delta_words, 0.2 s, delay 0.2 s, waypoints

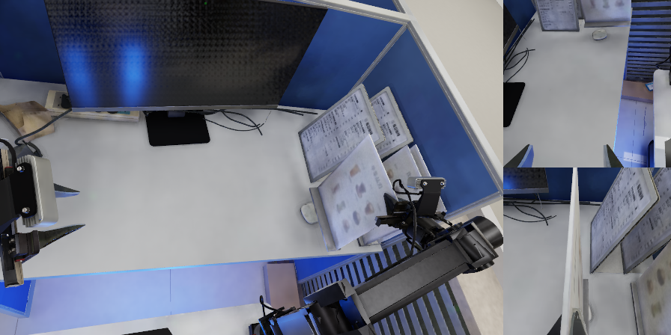R 496 531 305, -13 51 85, 98 -4 18, 3. L -122 463 171, 78 49 40, 37 16 -92, 45. Camera 878, 25 82 51, 96 -30 0

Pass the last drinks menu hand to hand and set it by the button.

R right 57 down 36 away 31 tipaway 2 cw 2 tipleft 1 close 3 L right 0 tipaway 0 open 1
